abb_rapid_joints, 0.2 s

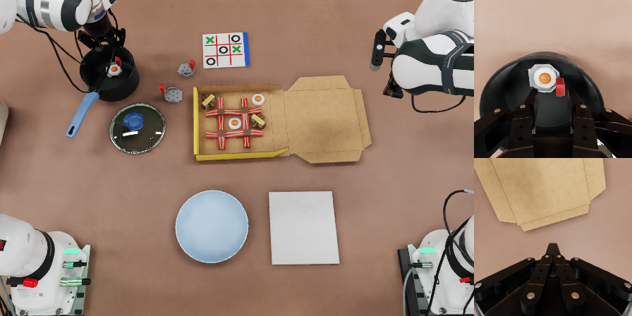R joints 2 -10 19 -147 4 138 -59, 412 -377 176, 2 -1 -100, 97 -24 2, 0. L joints -10 25 -2 -113 4 138 -19, 605 414 102, 1 3 -100, 7 -100 -3, 36. Camera -108 16 1032, 36 1 -93, 0 -100 -1
T_ROB_R: MoveAbsJ [1.6,-10.4,18.6,-147.2,4.1,137.6,-59.1], vmax, fine, tool0;
T_ROB_R: g_MoveTo 0.1;
T_ROB_L: MoveAbsJ [-10.2,25.0,-2.1,-113.2,4.4,138.4,-19.3], vmax, fine, tool0;
T_ROB_L: g_MoveTo 36.4;

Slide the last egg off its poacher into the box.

T_ROB_R: g_MoveTo 0.0;
T_ROB_L: MoveAbsJ [-9.6,26.0,-2.9,-112.3,2.6,138.2,-19.1], vmax, fine, tool0;
T_ROB_L: g_MoveTo 35.8;
